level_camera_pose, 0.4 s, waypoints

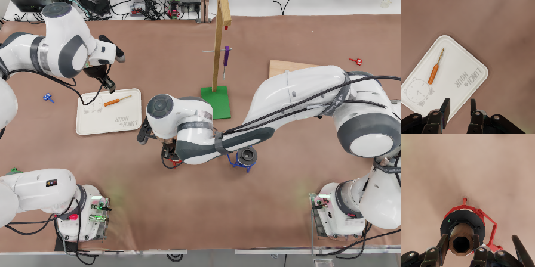R -111 882 280, -1 100 1, 29 0 96, 36. L -357 779 483, 0 100 0, 72 0 -70, 28. Camera 1045, -1 93 36, 100 1 0
R472721320499600501529500596036 L411695371500600500572500430028

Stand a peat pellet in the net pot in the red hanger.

R472724320499600500529500596000
